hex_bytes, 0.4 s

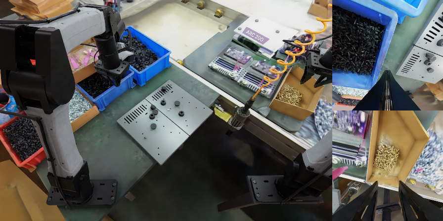R 518 486 435, -1 100 -1, 93 1 -37, 44. L -180 508 447, -2 100 -6, 92 -1 -39, 4. Camera 614, 0 84 54, 100 0 0

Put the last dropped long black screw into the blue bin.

8008008008008008008A36E95E48B67FB7FD978FFF
